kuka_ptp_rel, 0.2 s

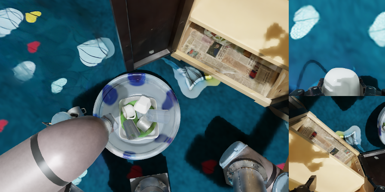R joints 45 -126 110 -93 -70 -42, 376 -274 622, 47 3 -88, -2 100 3, 87. L joints 115 -51 130 -164 -78 66, 293 567 50, -17 14 -98, 65 76 0, 62. Camera 209 219 1101, 24 -4 -97, -14 -99 0

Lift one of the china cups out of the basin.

R: GRIP(87.6)
L: PTP_REL {A1 0.01, A2 -0.08, A3 0.03, A4 0.04, A5 -0.01, A6 0.01}
L: GRIP(22.1)
